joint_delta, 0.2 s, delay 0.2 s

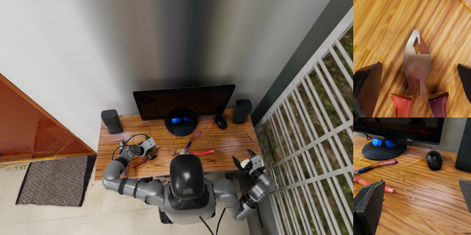R joints 15 -16 -72 -38 23 47 81, 168 -283 151, 89 38 -26, 39 -92 -2, 80. L joints -77 88 -96 -9 -60 13 -29, 270 166 20, 26 -53 -81, -90 -44 0, 78. Camera -95 48 1098, 46 -3 -89, -8 -100 -1

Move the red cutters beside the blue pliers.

L590569475564506302456502
